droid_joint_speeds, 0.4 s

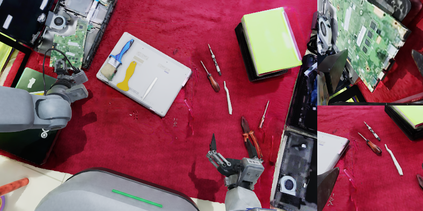R joints -115 73 29 124 12 -14 3, 299 -214 234, 81 11 -58, 14 -99 0, 101. L joints 15 -41 93 -82 -61 27 -57, 401 429 54, 63 41 -66, -56 -36 -75, 79. Camera 271 2 758, 11 3 -99, 28 -96 0

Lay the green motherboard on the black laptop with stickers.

[0.00, 0.00, 0.00, 0.00, 0.00, 0.00, 0.00, 0.00, 0.06, -0.12, 0.04, 0.18, -0.04, -0.10, -0.15, 0.22]
